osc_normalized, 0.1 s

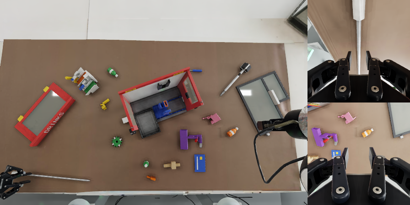R 457 -360 339, -1 0 -100, 6 -100 0, 40. L 217 596 43, -4 -48 -87, 99 -10 1, 32. Camera 451 20 890, 14 -2 -99, 0 -100 2

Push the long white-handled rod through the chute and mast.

[0.000, 0.000, 0.000, 0.000, 0.000, 0.000, 0.09, -0.003, -0.010, -0.015, 0.000, 0.000, 0.000, 0.28]
